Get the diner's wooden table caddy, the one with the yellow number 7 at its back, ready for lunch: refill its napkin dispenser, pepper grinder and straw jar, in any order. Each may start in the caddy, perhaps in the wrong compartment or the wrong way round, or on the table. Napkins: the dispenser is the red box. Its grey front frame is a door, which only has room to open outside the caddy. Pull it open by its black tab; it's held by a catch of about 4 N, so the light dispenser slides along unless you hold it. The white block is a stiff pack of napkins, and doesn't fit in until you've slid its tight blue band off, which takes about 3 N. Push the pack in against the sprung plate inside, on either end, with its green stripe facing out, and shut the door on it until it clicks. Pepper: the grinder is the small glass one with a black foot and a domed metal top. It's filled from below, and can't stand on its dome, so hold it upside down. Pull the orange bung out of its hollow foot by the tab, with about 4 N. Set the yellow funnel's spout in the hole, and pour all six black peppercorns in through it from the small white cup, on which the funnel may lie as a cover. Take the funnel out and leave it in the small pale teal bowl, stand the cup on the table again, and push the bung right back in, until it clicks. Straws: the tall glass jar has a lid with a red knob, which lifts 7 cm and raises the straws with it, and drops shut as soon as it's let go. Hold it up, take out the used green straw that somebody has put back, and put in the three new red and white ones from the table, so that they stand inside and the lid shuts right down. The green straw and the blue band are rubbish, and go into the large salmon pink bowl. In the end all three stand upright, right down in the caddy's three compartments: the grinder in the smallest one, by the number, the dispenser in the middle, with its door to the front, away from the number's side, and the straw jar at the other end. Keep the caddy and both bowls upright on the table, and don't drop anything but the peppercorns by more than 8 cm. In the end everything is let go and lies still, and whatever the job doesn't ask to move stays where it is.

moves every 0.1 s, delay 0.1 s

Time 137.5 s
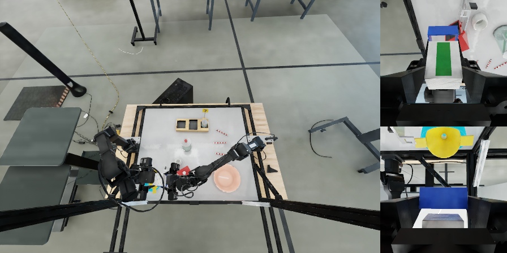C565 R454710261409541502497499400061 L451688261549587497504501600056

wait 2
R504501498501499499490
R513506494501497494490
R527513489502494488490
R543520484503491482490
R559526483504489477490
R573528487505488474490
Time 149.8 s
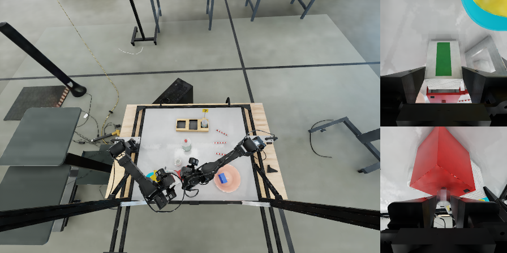C565 R483732275440578516474500403020 L466742262543587526449499586056

L503501501
L503501502
L504500502
L505500502
L505500502
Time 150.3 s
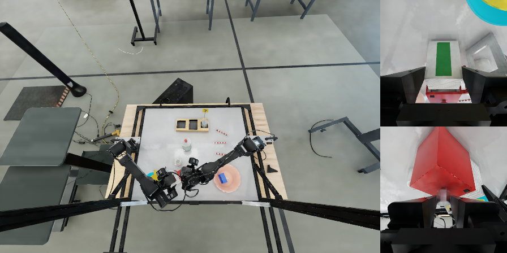C565 R483732275440578516474500403020 L467742263543587526449499586056

L504501502
L504500502
L504500503
L504501503
L504501502
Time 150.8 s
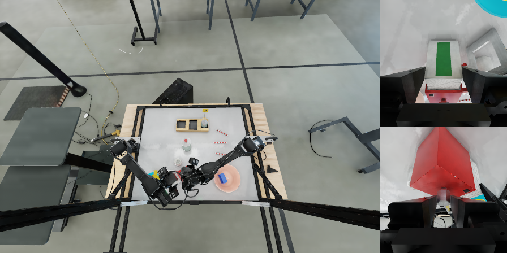C565 R483732275440578516474500403020 L469742264543587526449499586056

L504501502
L504500502
L504500502
L505500503
L503501501
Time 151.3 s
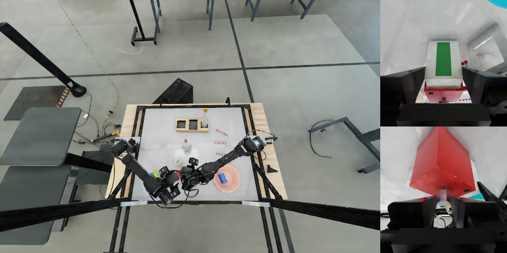C565 R483732275440578516474500403020 L471742266542587526449499586056

L503501501
L504500502
L505500503
L504500502
L504501502
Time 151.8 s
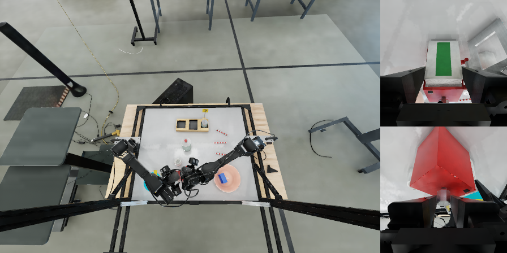C565 R483732275440578516474500403020 L473742267542587526449499586056

L505500502
L505500503
L503501502
L502500501
hold
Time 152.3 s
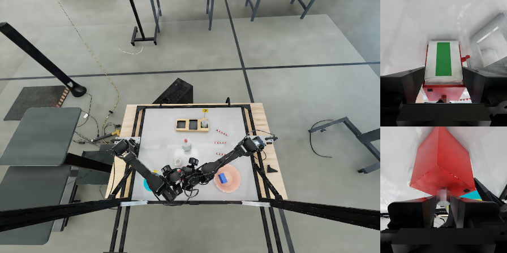C565 R483732275440578516474500403020 L475742268542587526449499586056

hold
hold
L501501500500500500514
L500501500500499500511
L500500500500500500510
hold
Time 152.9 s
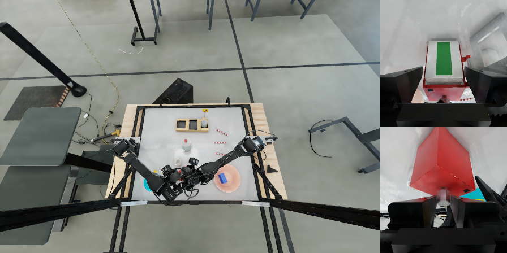C565 R483732275440578516474500403020 L475742268542587526449499586066

hold
hold
L495502497
L491504494
L489504494
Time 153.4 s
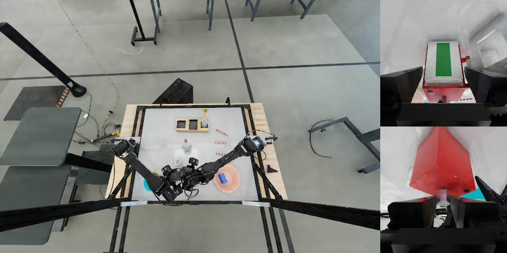C565 R483732275440578516474500403020 L474743267542587526449499586066

L490503495
L492502496
L492503496499499500500
L493502497
L496504498
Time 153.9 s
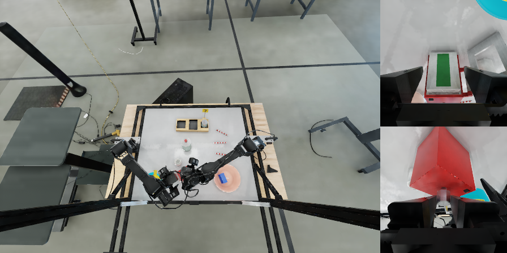C565 R483732275440578516474500403020 L469744264542587526449500586066

L499504499
L500502500500500500460
L500501500500500500460
L500500500500500500473
L500500500500500500493
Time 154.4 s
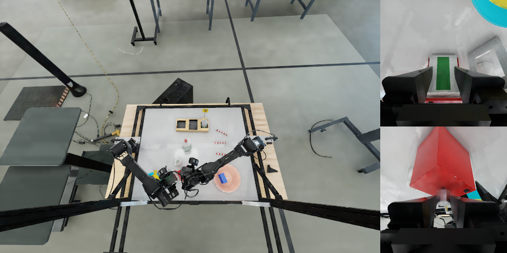C565 R483732275440578516474500403020 L469745264543587525448500586031

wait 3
L502500502
L503500503
L505500503
L504500502
L505500502
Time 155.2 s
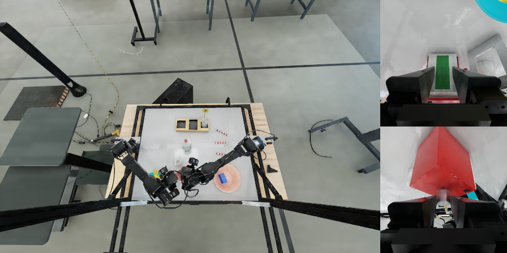C565 R483732275440578516474500403020 L470745265542587526448500586027

L505500503
L505500503
L504500502
L504500502
L505500502
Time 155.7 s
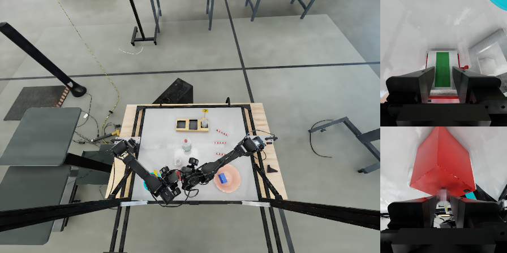C565 R483732275440578516474500403020 L472745266542587525448500586027

L505500502
L505499502
L502500501
hold
hold
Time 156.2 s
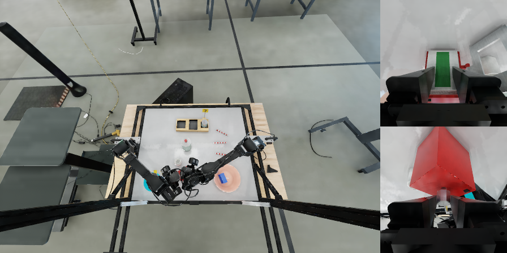C565 R483732275440578516474500403020 L473745267542587525448500586027

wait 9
L492483502
L485466505
L482456506
L482456506
L484457511500508501473
L486456518499515502473
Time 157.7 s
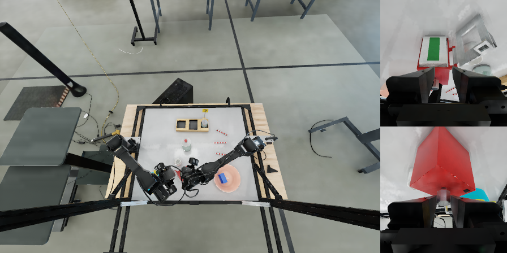C565 R483732275440578516474500403020 L467728270543587525450500586021

L493474513499511502486
L497492504500504501500
hold
hold
hold
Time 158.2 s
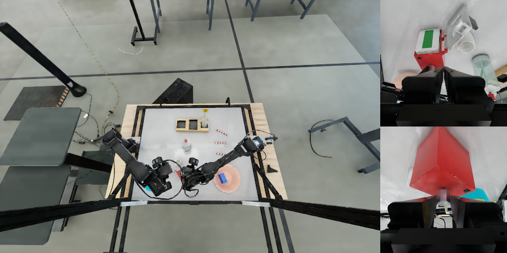C565 R483732275440578516474500403020 L464719273543588519460500592000

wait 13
L500503501500501501500
L499506505500505500500
L497513510500509501500
L495518513500513501500
L493522516500516500500
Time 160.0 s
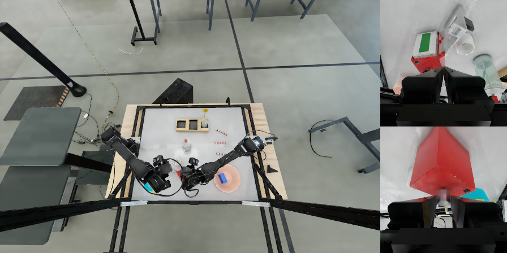C565 R483732275440578516474500403020 L463723276544589515468500595000

L491524517500518498500
L490524518500517498500
L490521515500515497500
L491517512501512497500
L494511507501508498500
